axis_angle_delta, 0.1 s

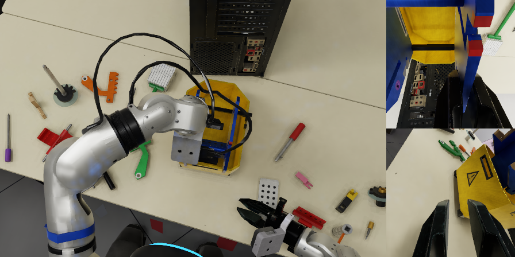R 230 -92 74, 25 92 -30, 71 4 70, 18. L 357 54 203, 42 6 -91, -11 99 1, 6. Camera 81 -28 942, 31 10 -95, 30 -96 0

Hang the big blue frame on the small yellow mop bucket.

right position: -0.3 0.5 -0.5; rotation: -0.51 -0.23 0.83 2.4; gripper: 1.9
left rotation: 0.11 -0.97 -0.23 0.1; gripper: 0.0
